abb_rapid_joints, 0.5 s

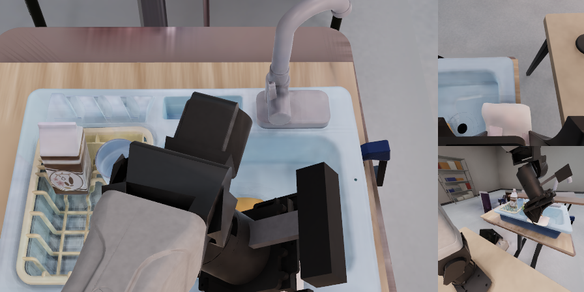R joints -17 93 73 -59 34 71, 285 -153 89, -1 -58 -81, -100 3 0, 53. Camera 98 -117 686, 51 0 -86, 0 -100 0
MoveAbsJ [-17.4,93.4,73.0,-58.5,34.2,70.8], vmax, fine, tool0;
g_MoveTo 52.7;

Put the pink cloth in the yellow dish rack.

MoveAbsJ [-14.8,88.6,79.5,-66.5,33.0,62.6], vmax, fine, tool0;
g_MoveTo 44.8;
